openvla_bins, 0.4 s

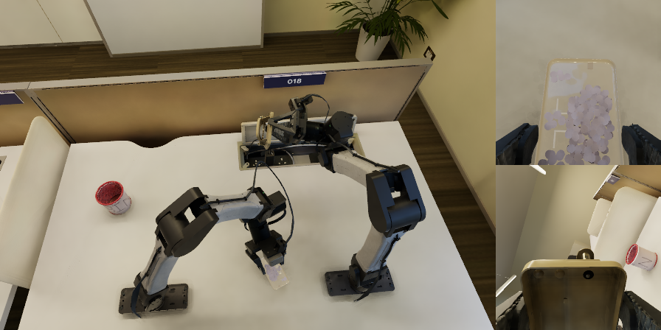R 67 -112 837, -99 -12 -6, -9 22 97, 52. L 73 306 896, 31 93 19, -89 35 -29, 54. Camera 969, -1 -53 -84

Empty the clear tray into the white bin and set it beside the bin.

128 128 128 128 128 128 33 101 113 128 129 95 75 154
